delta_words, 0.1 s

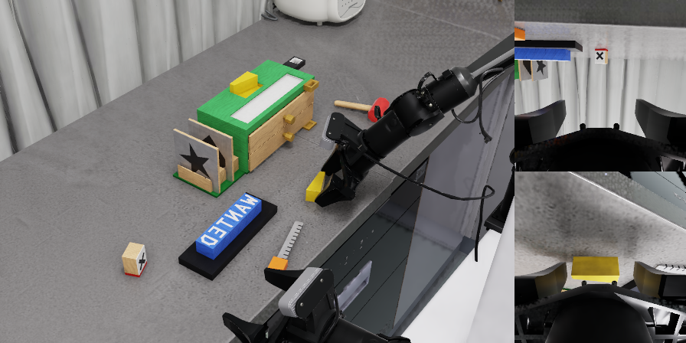R 129 778 920, -59 80 12, -21 -1 -98, 85. L -5 701 582, -78 14 61, -61 3 -79, 89. Camera 806, 0 63 78, 100 0 0

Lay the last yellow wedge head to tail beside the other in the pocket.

R left 1 up 1 away 4 cw 1 open 1 L right 0 tipaway 0
